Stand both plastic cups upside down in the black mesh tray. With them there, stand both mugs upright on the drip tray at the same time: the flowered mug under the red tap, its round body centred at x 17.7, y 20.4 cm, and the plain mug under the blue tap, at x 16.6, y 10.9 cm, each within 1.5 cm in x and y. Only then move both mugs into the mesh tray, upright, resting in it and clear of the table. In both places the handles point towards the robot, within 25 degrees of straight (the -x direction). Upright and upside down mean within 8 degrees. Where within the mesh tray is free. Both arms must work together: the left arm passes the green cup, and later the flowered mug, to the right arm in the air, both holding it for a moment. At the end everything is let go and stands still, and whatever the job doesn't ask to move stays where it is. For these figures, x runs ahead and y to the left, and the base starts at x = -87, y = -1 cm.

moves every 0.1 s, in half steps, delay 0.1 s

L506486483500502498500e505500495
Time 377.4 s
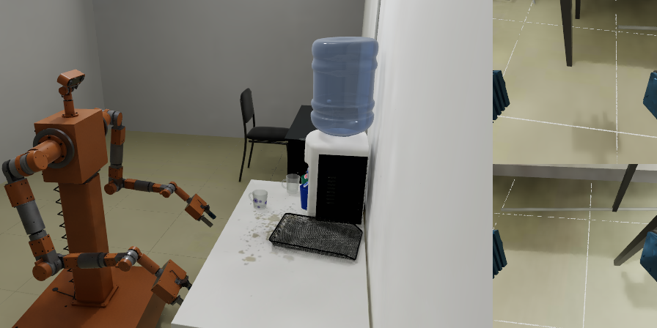C520 R449767598574567491486502401088e318731610 L455782791572569491489498401088e325734812 E500530

R497506506 L516450438499508494500e518502484
R497506506 L528398382501516488500e534502468
R498504502 L531346341500520480500e548500452
R498504502 L524300322497522472500e559496440
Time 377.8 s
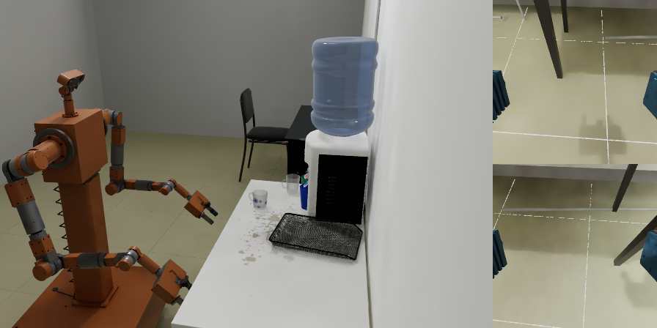C520 R450767598574567491486502401088e318731610 L460762769577562484479501402088e331733805 E500530

L506270322494520468500e566492433
L484256341492518467500e568486429
L464258367490514467500e566482429
L449278399486510469500e559478436
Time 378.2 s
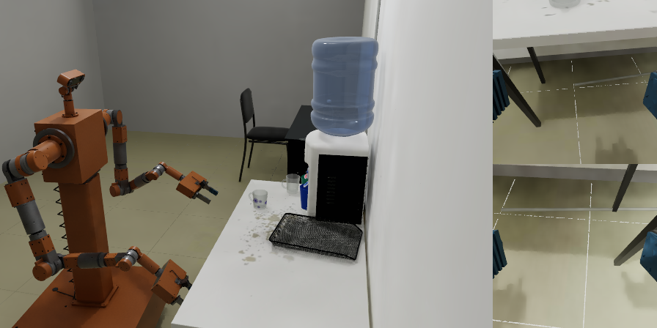C520 R450767598574567491486502401088e318731610 L458710735587540471467504406088e343731791 E500530

L445314428485510476500e550478446
L452364456488506481500e537482457
L469422478493504489500e521488477
L487476492e509496493
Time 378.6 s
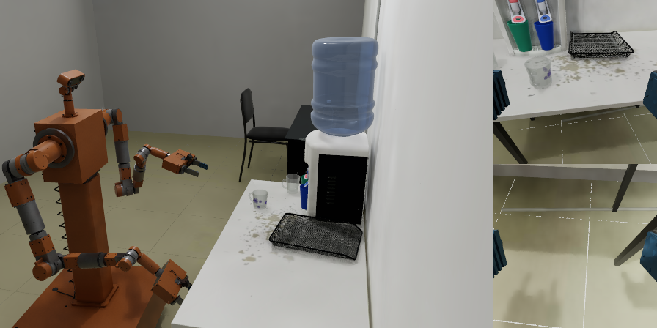C520 R450767598574567491486502401088e318731610 L448678724590523464463500407088e352728782 E500530

hold
hold
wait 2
R493488507502498498500e492502499
R477456525505494493500e470506502
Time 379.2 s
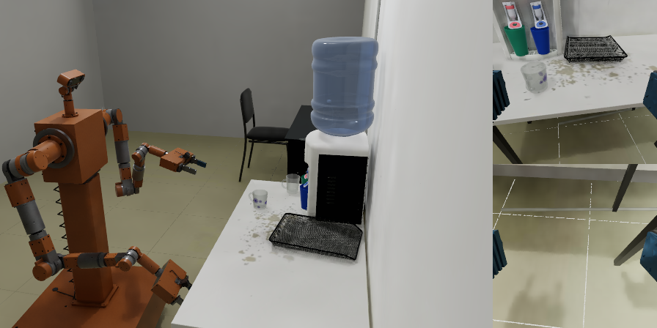C520 R449766599574567492487503401088e315731610 L448678723590523463462500407088e352727781 E500530

R455422544509490489500e450508502
R442406553508486485500e438508502
R440414550506486487500e442506503
R456446534505492491500e460502503
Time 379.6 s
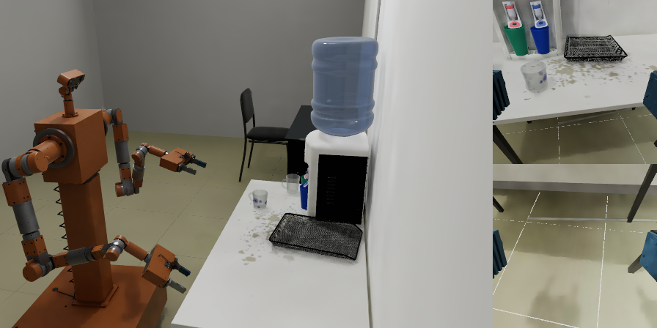C520 R438747611580560504497510401088e307733611 L448678723590523463462500407088e352727781 E500530

R483480512e484500500
hold
hold
hold
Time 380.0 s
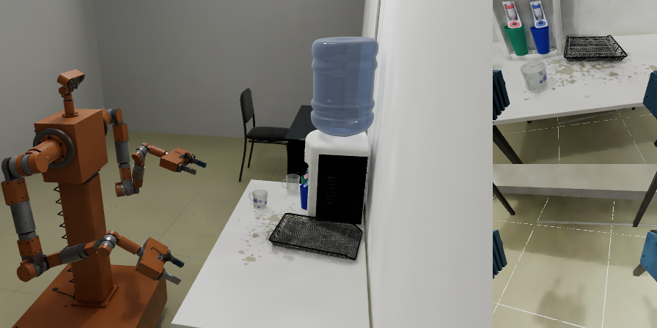C520 R436745612581558505498511401088e305733611 L448678723590523463462500407088e352727781 E500530

hold
R510470515501494496500e514500498
R529392553506480485500e546496498
R536302596508462469500e582492498
R517248621503450457500e600484498
R483248623496446454500e604478497
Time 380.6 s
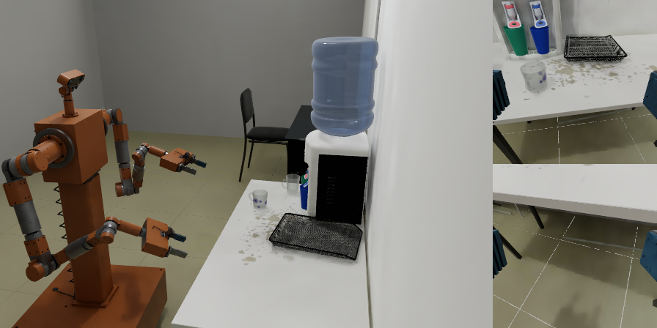C520 R439709631586541530527513405088e316731610 L448678723590523463462500407088e352727781 E500530

R458292604493452457500e589478499
R463372563492470471500e556484499
R487452522497490488500e524492499
R500490502
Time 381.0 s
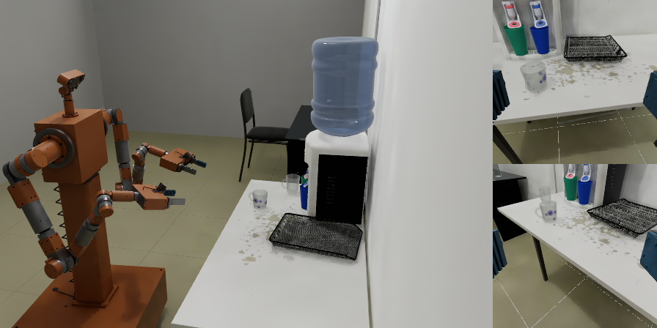C520 R433678647583524550551500414088e330728610 L448678723590523463462500407088e352727781 E500530

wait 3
B504502499
B509505499
B513507500
B516508500
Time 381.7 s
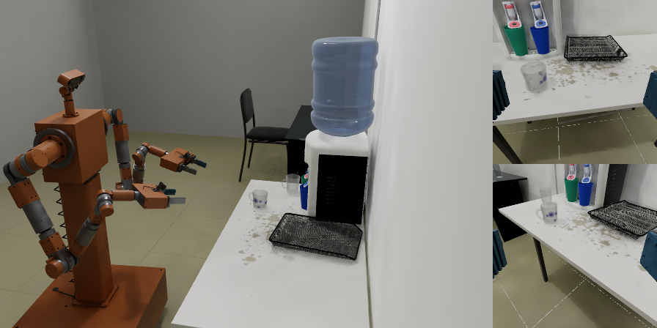C520 R434678647583524550551500414088e332728611 L449678723590523463462500407088e354727781 E500530

B517509500
B517509500
B517509500
B517509500
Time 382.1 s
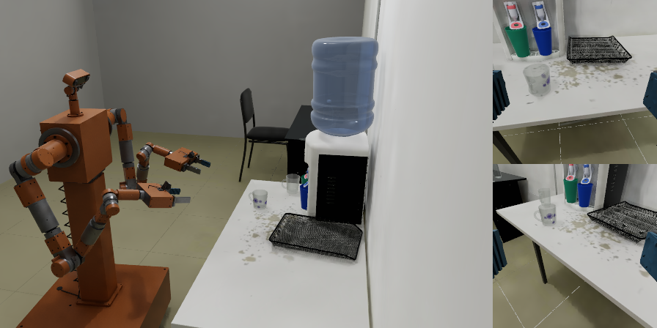C520 R439678649583524550551500414088e336728612 L454678725590523463462500407088e358727783 E500530

B517509500
B517509500
B516509500
B516509500
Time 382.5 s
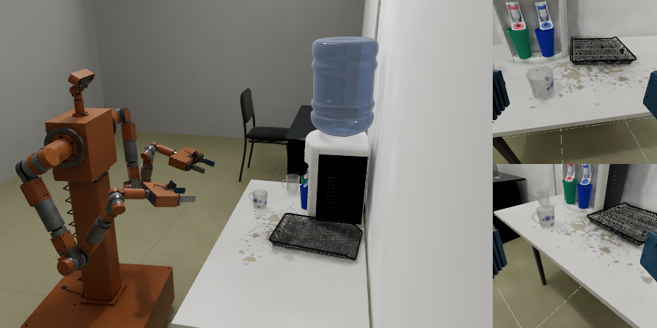C520 R444678651583524550551500414088e341728614 L458678727590523463462500407088e363727785 E500530

B516509500
B517509500
B517509500
B517509500
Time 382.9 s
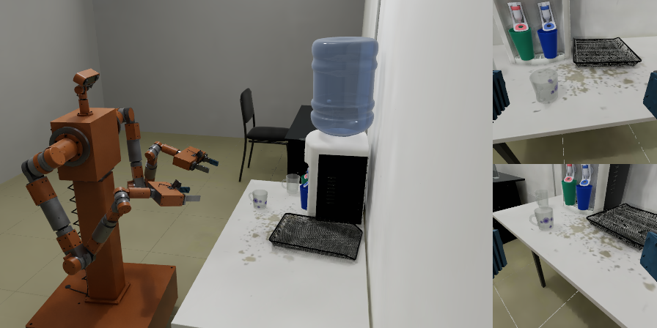C520 R448678653583524550551500414088e346728616 L463678729590523463462500407088e368727787 E500530

B517509500
B517509500
B517509501
B517509500
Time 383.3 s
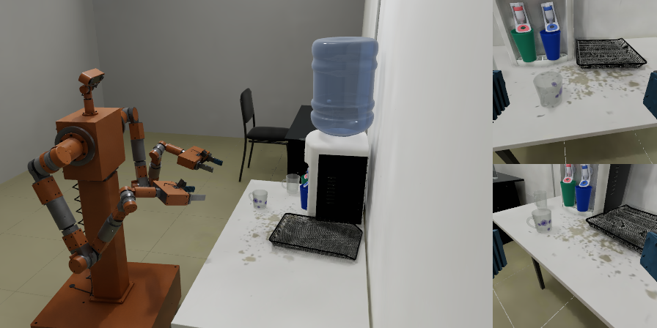C520 R453678654583524550551500414088e350728618 L468678730590523463462500407088e372727788 E500530

B517509500
B517509500
B517509500
B517509500
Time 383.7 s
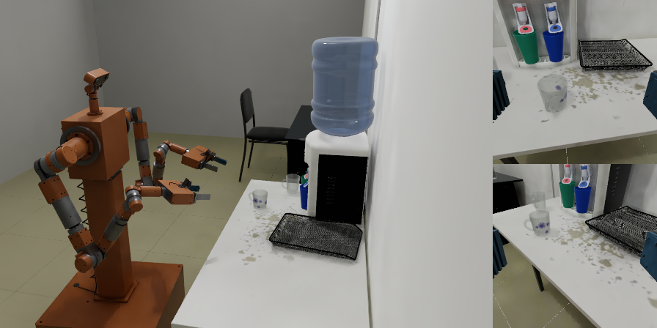C520 R458678656583524550551500414088e355728619 L472678732590523463462500407088e377727790 E500530

B516509500
B516509500
B516509500
B517509500
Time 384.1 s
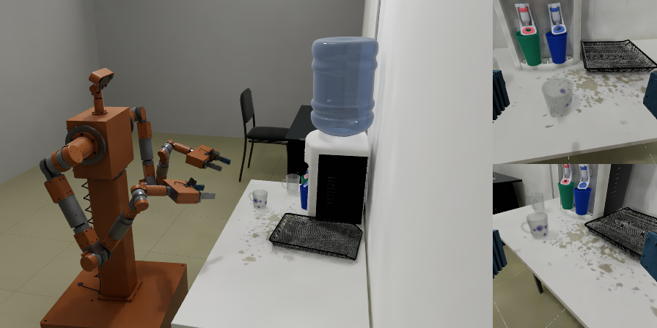C520 R462678658583524550551500414088e360728621 L477678734590523463462500407088e382727792 E500530

B517509500
B517509501
B517509500
B517509500
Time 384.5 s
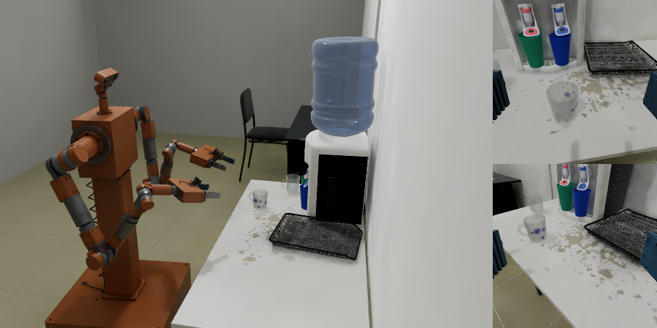C520 R467678660583524550551500414088e365728623 L482678736590523463462500407088e387727794 E500530

B517509500
B517509500
B517509500
B517509500
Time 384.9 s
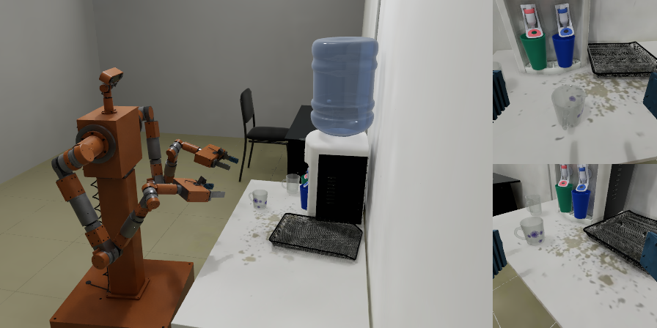C520 R472678661583524550551500414088e369728625 L487678737590523463462500407088e391727796 E500530

B517509500
B517509500
B516509500
B516509500
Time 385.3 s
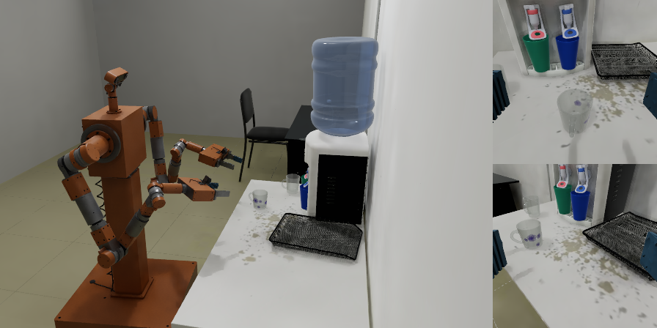C520 R477678663583524550551500414088e374728626 L491678739590523463462500407088e396727797 E500530

B516508500
B517508500
B517509500
B517509500
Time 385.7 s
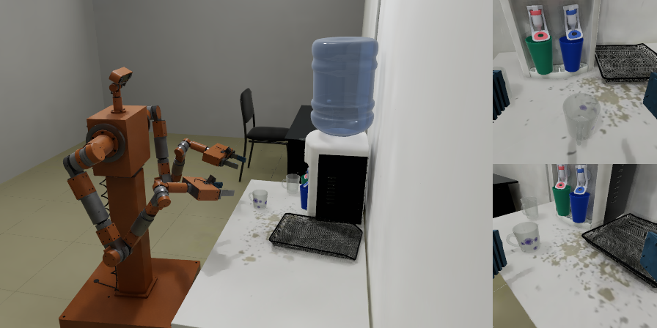C520 R481678665583524550551500414088e379728628 L496678741590523463462500407088e401727799 E500530

B517509500
B517509501
B517509501
B517509500
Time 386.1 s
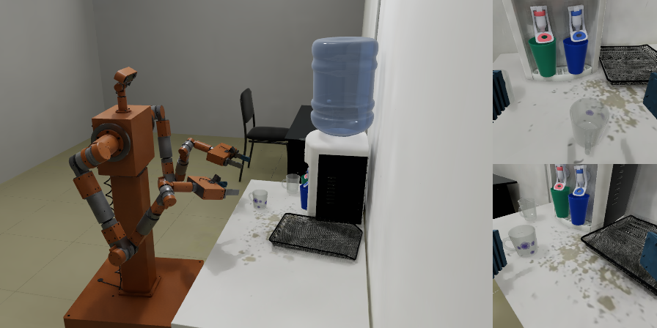C520 R486678667583524550551500414088e383728630 L501678743590523463462500407088e405727801 E500530

B517509500
B517509500
B517509500
B516509500
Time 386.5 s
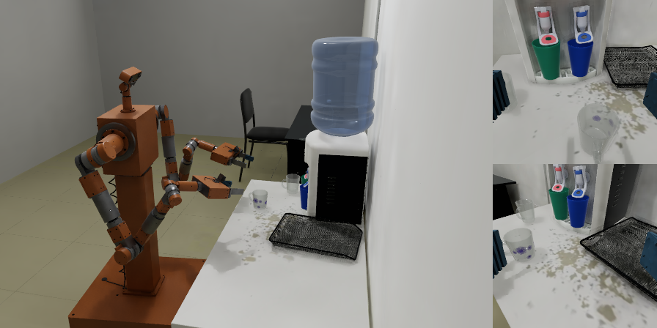C520 R491678668583524550551500414088e388728632 L505678744590523463462500407088e410727803 E500530

B516509500
B516509500
B517509500
B517509500
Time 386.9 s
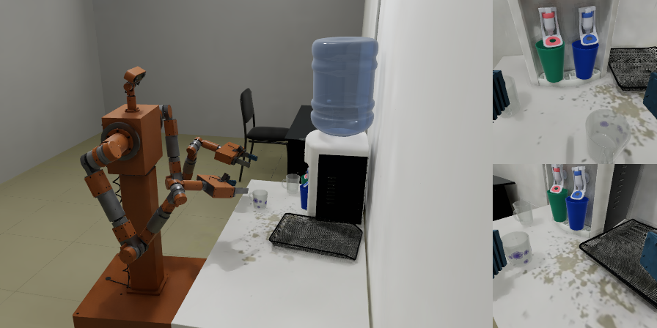C520 R495678670583524550551500414088e393728633 L510678746590523463462500407088e415727804 E500530

B517509500
B517509500
B517509500
B517509500
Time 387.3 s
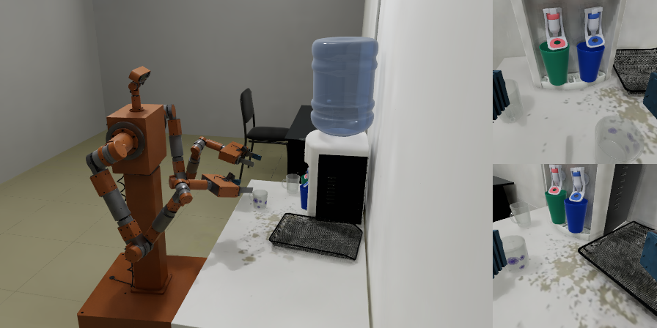C520 R500678672583524550551500414088e398728635 L515678748590523463462500407088e419727806 E500530

B517509500
B517509501
B517509501
B517509500
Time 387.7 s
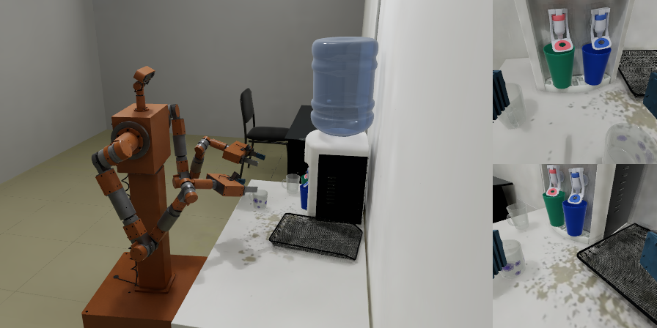C520 R505678674583524550551500414088e402728637 L519678750590523463462500407088e424727808 E500530

B517509500
B516509500
B516509500
B516509501
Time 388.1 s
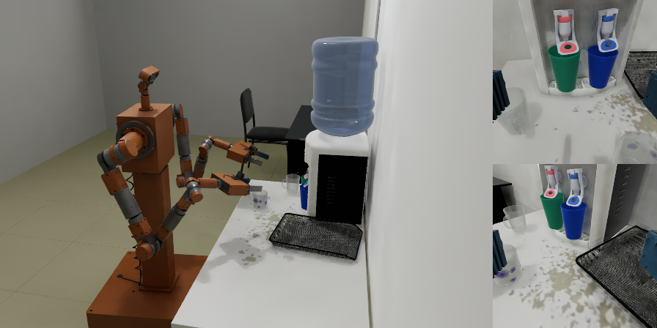C520 R509678676583524550551500414088e407728639 L524678752590523463462500407088e429727810 E500530

B517509501
B517509500
B513506500
B508504500
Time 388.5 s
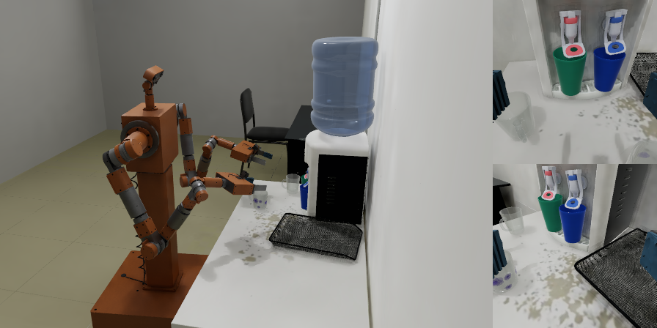C520 R514678677583524550551500414088e411728640 L529678753590523463462500407088e433727811 E500530

hold
hold
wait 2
L503502494e503498496
L511508478498498502500e511494493
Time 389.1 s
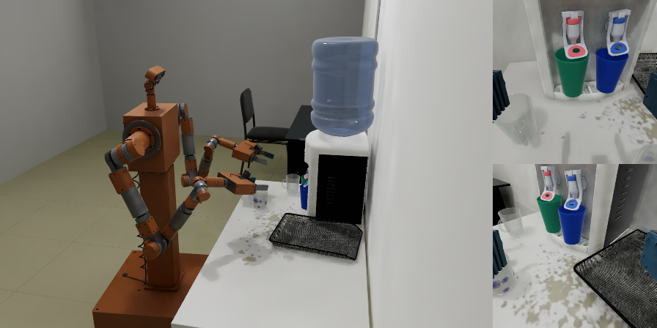C520 R515678678583524550551500414088e412728641 L529679754590524463462500407088e435727811 E500530

L521516459499496504500e523490489
L531522442500494502500e533484486
L540528429500494502500e538480483
L543534422500494502500e544476481
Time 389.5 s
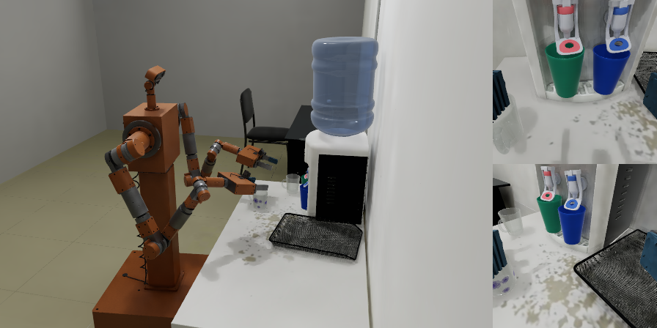C520 R515678678583524550551500414088e412728641 L536685742591526468467498406088e441724809 E500530

L547536424500492500500e548472480
L549540425500490500500e550468478
L550542431502490498500e547466476
L549540442501492496500e544466479
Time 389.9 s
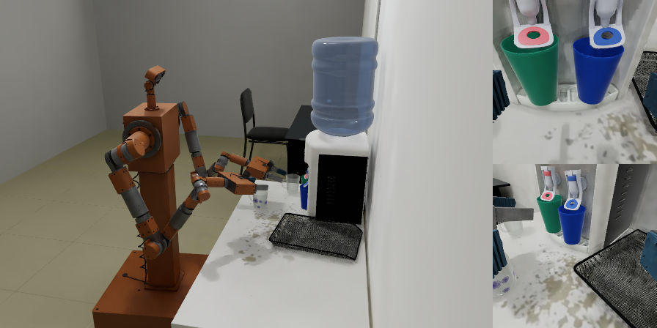C520 R515678678583524550551500414088e412728641 L547694726593526474474498404088e450718805 E500530

L547538454501492496500e540468481
L544532464501492496500e536468481
L537526473501494496500e530474484
L528518482e521480489
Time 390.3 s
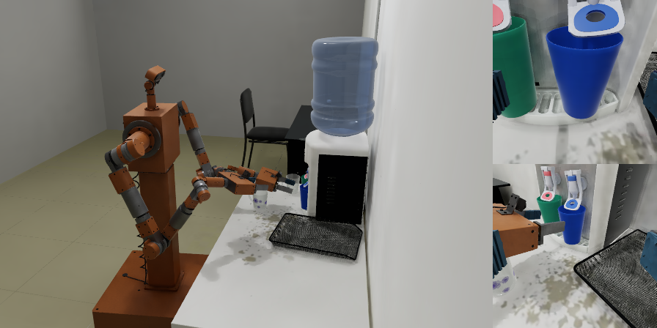C520 R515678678583524550551500414088e412728641 L556701718595523480479500402088e457712801 E500530

L517508492500498498500e513488494
L506502497e506494497
hold
hold
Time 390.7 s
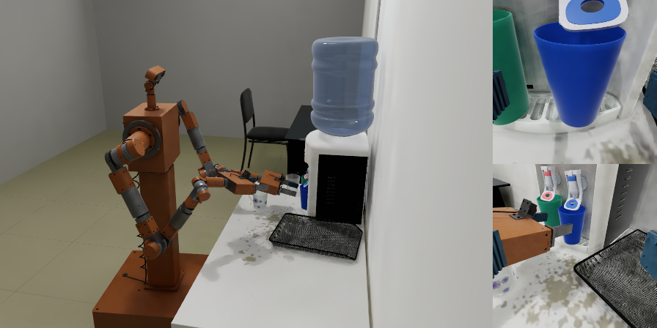C520 R515678678583524550551500414088e412728641 L558703717595523480480500402088e460710800 E500530

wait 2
L510502497500500502500
L519506494503500506500
L523506493503500508500e488494469
L523504493501500506500e484496468
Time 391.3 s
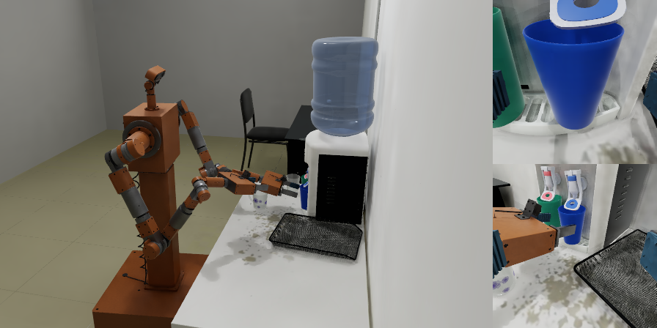C520 R515678678583524550551500414088e412728641 L562703715595525480479501402088e460708798 E500530

L511506495
L510504497500500504496
L516506496501500506500
L514502496
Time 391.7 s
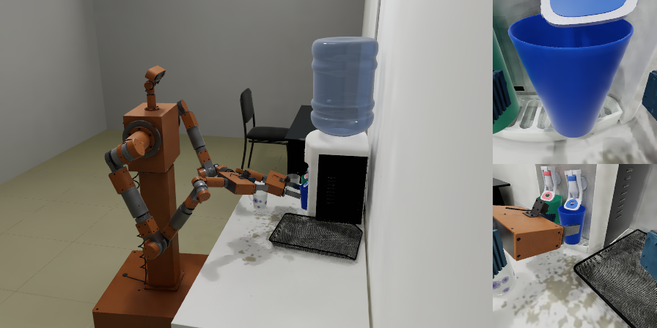C520 R515678678583524550551500414088e412728641 L564705714593529480479500402086e460707795 E500530

L512502497
L514504496
L514502496500500502500e501492488
L510502497e501494488
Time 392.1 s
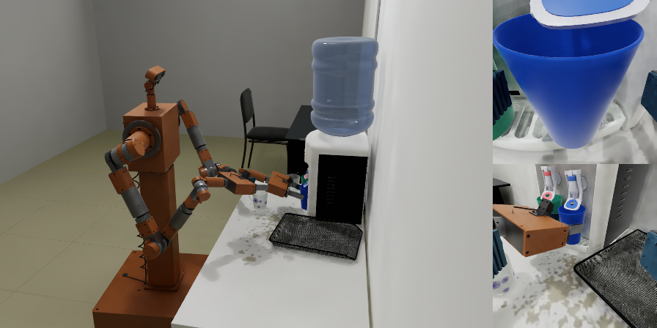C520 R515678678583524550551500414088e412728641 L567705713593530480479500402086e461705794 E500530

L508504497
L510504499
L510502499
L508502497
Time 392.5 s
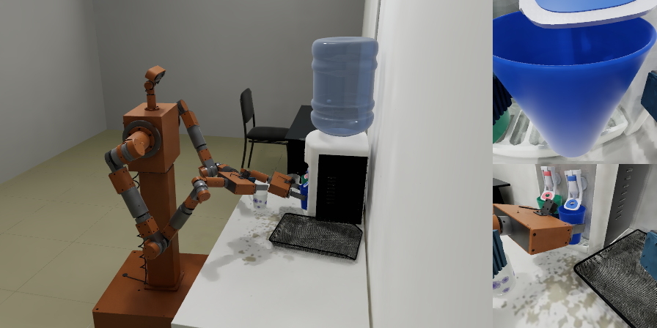C520 R515678678583524550551500414088e412728641 L569706713593531480479500402086e461704792 E500530

L508502497
L508502499
L506502499
L506502499
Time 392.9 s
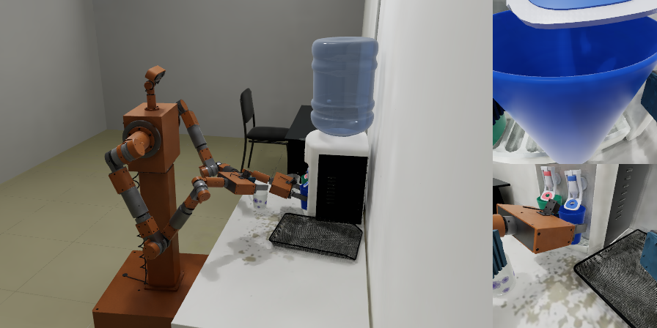C520 R515678678583524550551500414088e412728641 L571707712593531480479500402086e462703792 E500530

L508502499
L508502499
L508502497
L508502497
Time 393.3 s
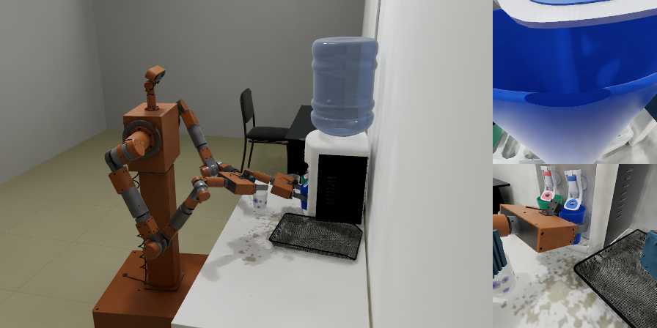C520 R515678678583524550551500414088e412728641 L572707712593531480479500402086e463703792 E500530

L506500499
hold
hold
hold
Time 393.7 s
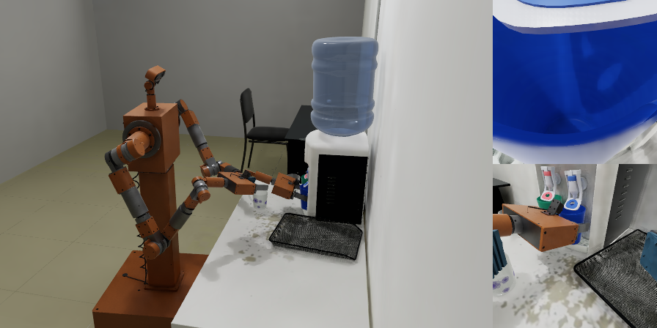C520 R515678678583524550551500414088e412728641 L573707712593531480479500402086e463702791 E500530

hold
L500502500500500500495
L500502500500500500495
L500500500500500500492
L500500500500500500492
L500500500500500500492
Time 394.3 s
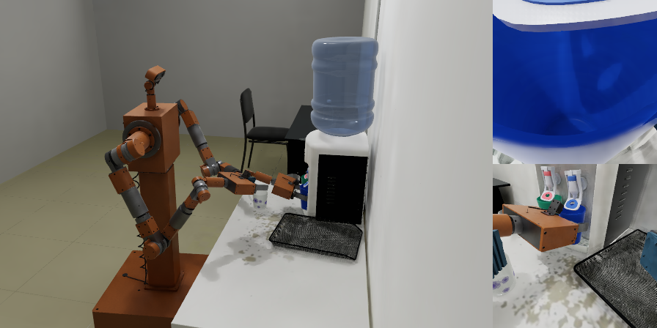C520 R515678678583524550551500414088e412728641 L573707712593531480479500402076e463702791 E500530

L500500500500500500492
L500500500500500500492
L500500500500500500492
L500500500500500500495
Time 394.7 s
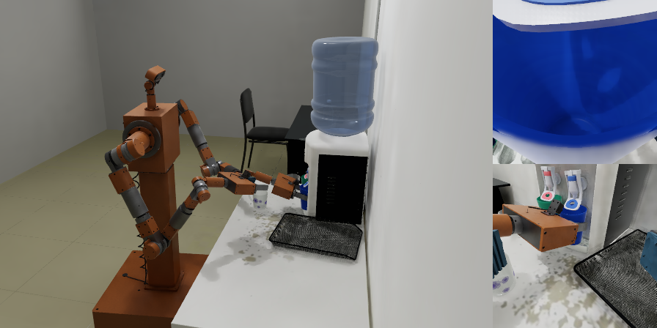C520 R515678678583524550551500414088e412728641 L573707712593531480479500402071e463702791 E500530

L500500500500500500495
L488498503506500503506
L477494509511500507500
L484492504505502505500
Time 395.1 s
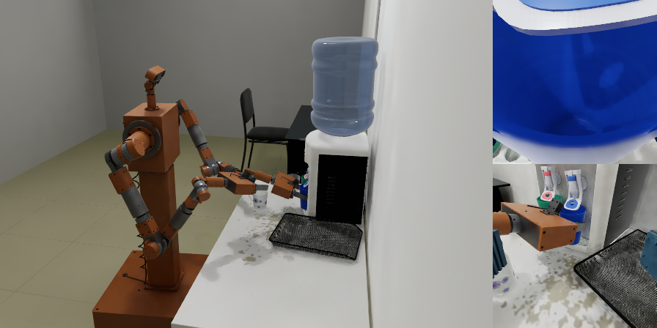C520 R515678678583524550551500414088e412728641 L571707713592534482479504402071e463702791 E500530

L482496504505502505500
L477498511509502507500
L485498506507502505500
L485498506504502503500
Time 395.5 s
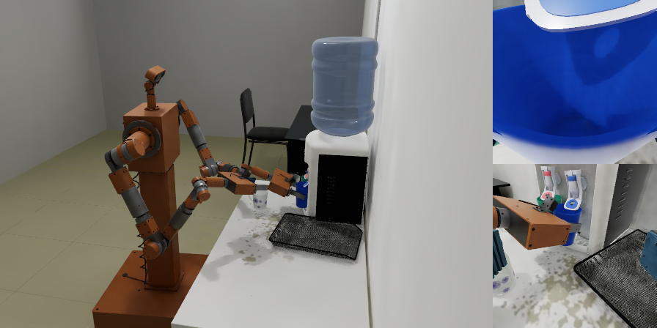C520 R515678678583524550551500414088e412728641 L568706714590539482478507403071e462703791 E500530

L479500509507502505500
L485502506505500505500
L489502505500500504500
L485502508500502504500e499508512
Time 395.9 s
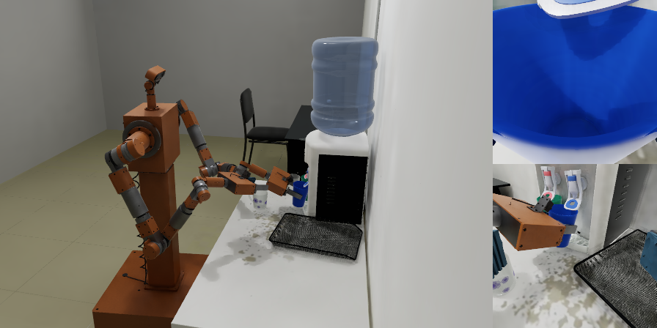C520 R515678678583524550551500414088e412728641 L564706716589542482477509403071e461704792 E500530

L485504508
L489502507500502500500
L489504507
L489504509500502500500
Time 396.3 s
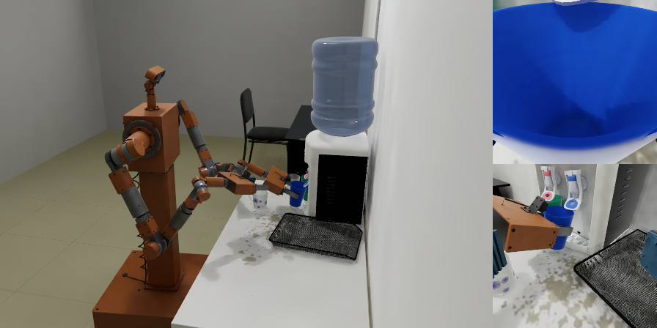C520 R515678678583524550551500414088e412728641 L561707717588543481475508403071e461706794 E500530

L493502505
L493500505498502500500
L491498505496502499500
L493500507496502497500
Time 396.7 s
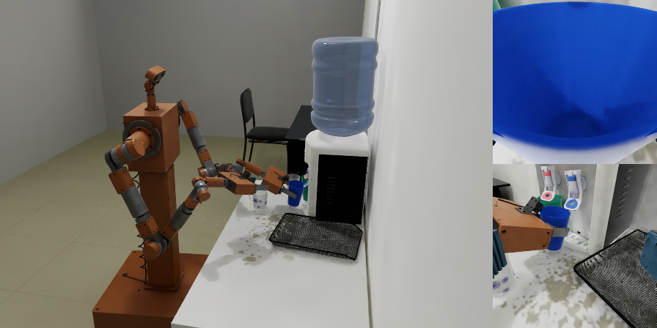C520 R515678678583524550551500414088e412728641 L559707719588543480474507404071e459708796 E500530

L493500505496502497500
L497500504e484512498
L495496505495502495500e478518505
L491492507491504491500
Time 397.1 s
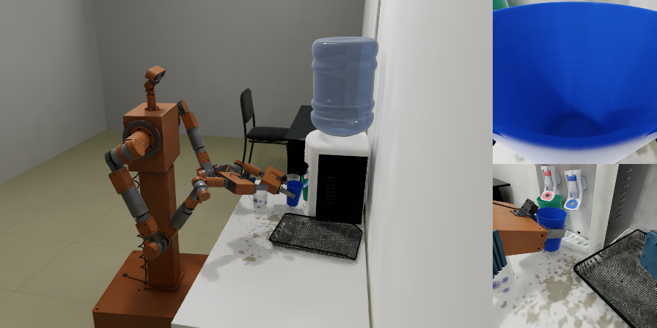C520 R515678678583524550551500414088e412728641 L558706719589539477473505404071e457711799 E500530

L491488509489506489500
L491488511489506489500
L495494507493502495500e481516508
Le485506496
